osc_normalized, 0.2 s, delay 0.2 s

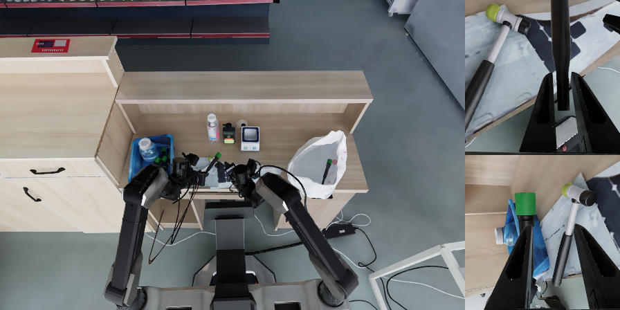R 502 7 129, 84 39 -38, -23 -37 -90, 34. L 469 105 129, 57 -58 -59, -51 -81 30, 14. Camera -114 -12 1153, 55 0 -83, -3 -100 -2

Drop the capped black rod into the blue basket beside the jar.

[0.027, -0.329, 0.016, -0.260, 0.135, 0.004, 0.36, 0.123, 0.279, 0.020, 0.138, 0.007, 0.018, 1.00]
